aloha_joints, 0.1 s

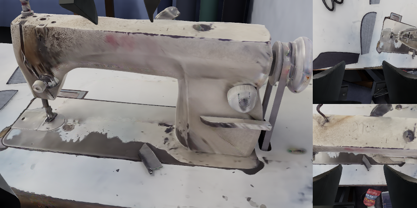R joints -39 63 72 -55 -26 -32, 248 -317 268, 75 -5 -65, 2 -99 10, 78. L joints -1 63 73 -62 13 -23, 252 137 254, 59 -22 -77, 17 -90 39, 70. Camera -191 -429 421, 82 12 -57, 14 -99 1
[-0.011, 1.105, 1.266, -1.074, 0.220, -0.397, 0.80, -0.673, 1.099, 1.251, -0.964, -0.447, -0.558, 0.90]

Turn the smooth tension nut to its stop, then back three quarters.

[-0.092, 0.987, 1.121, -0.949, 0.228, -0.636, 0.74, -0.816, 1.042, 1.123, -0.850, -0.662, -0.708, 0.90]
